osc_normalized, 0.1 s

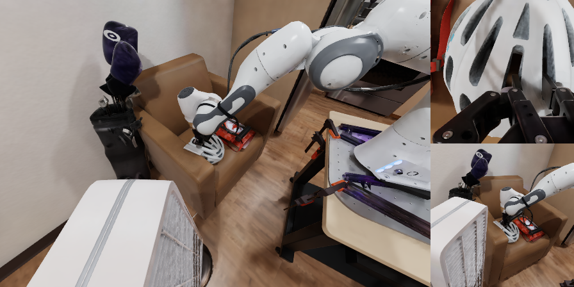R 704 100 -93, -8 -16 -98, 3 99 -16, 27. Camera 390 549 534, 31 -57 -76, -88 -47 0

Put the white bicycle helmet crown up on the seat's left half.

[0.000, 0.000, 0.000, 0.000, 0.000, 0.000, 1.00]
